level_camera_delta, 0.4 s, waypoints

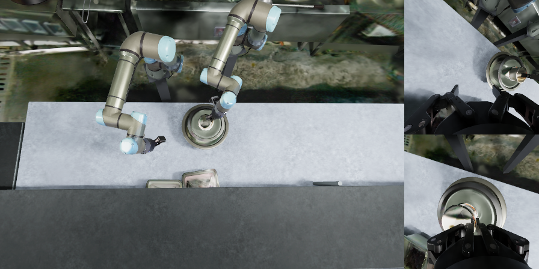R 125 1394 390, -19 98 -7, 92 20 35, 7. L -193 1315 214, 30 94 18, 81 -34 48, 88. Camera 1600, 4 98 21, 100 -4 0

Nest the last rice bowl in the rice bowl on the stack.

R498506500500500501517 L501500499
